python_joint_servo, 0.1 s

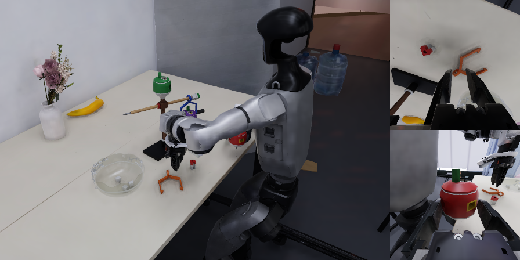R joints -28 -46 63 15 48 -38 71, 138 -17 78, -35 94 -3, 94 35 1, 60. L joints -60 77 -65 -2 20 -42 -62, 237 195 59, 5 -7 -100, -29 95 -8, 26. Camera -264 889 718, 46 -72 -52, -84 -54 0
right.servo_j([-0.493, -0.807, 1.093, 0.258, 0.838, -0.665, 1.243])
right.gripper.move(0.060)
left.servo_j([-1.056, 1.344, -1.133, -0.042, 0.347, -0.741, -1.088])
left.gripper.move(0.026)

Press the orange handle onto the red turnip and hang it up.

right.gripper.move(0.045)
left.servo_j([-1.052, 1.346, -1.129, -0.009, 0.396, -0.773, -1.052])
left.gripper.move(0.027)
